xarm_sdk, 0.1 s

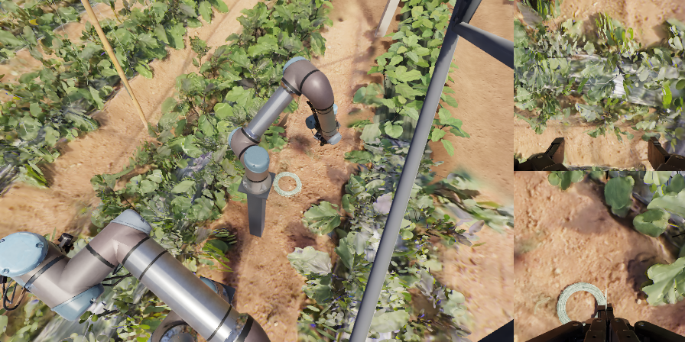R -291 -811 642, -5 3 -100, -53 84 5, 2. L 366 362 1214, 46 -1 -89, -1 100 -1, 88. Camera -215 348 1941, 17 -52 -83, -95 -32 0
right.set_servo_cartesian([-290.7, -811.4, 642.2, 176.9, -1.7, -147.6])
right.set_gripper_position(20)
left.set_servo_cartesian([365.9, 361.6, 1214.3, -179.2, 27.2, -178.9])
left.set_gripper_position(850)

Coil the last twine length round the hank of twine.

right.set_servo_cartesian([-288.4, -828.4, 628.2, 177.4, -2.6, -148.1])
right.set_gripper_position(0)
